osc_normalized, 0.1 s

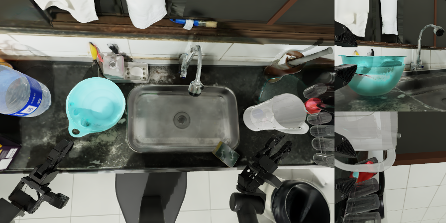R 295 -568 134, 72 -68 15, -68 -73 -8, 36. L 296 326 137, 84 -54 0, 0 -1 -100, 31. Camera 299 5 856, 16 -9 -98, -2 -100 9

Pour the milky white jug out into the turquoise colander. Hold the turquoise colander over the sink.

[0.001, 0.002, 0.000, 0.001, -0.004, 0.003, 0.33, 0.003, 0.002, -0.001, 0.000, 0.000, 0.000, 0.40]
